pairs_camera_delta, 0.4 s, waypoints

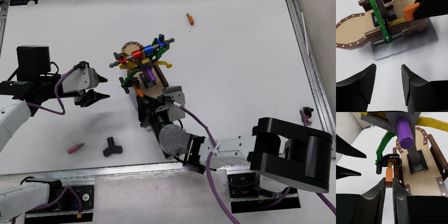R -73 -41 712, -42 -85 32, 83 -22 51, 11. L -181 -70 724, 86 -11 51, 20 97 -12, 44. Camera 804, -1 -33 -94

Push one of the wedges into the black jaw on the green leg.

R: position x=+0 y=-5 z=+7 rotation rx=+0.0 ry=+0.3 rz=+0.4 grip=-11 | L: grip=-1
